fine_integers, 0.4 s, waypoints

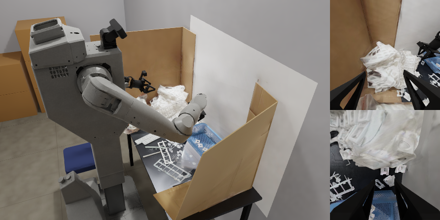R 632 57 64, 0 25 -97, 100 3 1, 47. L 415 345 233, 93 2 -36, 2 -100 0, 89. Camera -76 -1204 1138, 30 77 -56, 93 -36 0
63245,5712,6448,-20506,-21227,-2700,4653,41511,34462,23262,-25841,-258,-17654,8921

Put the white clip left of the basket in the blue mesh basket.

63174,6820,1834,-20872,-20988,-2668,4668,41512,34461,23242,-25852,-258,-17643,8921
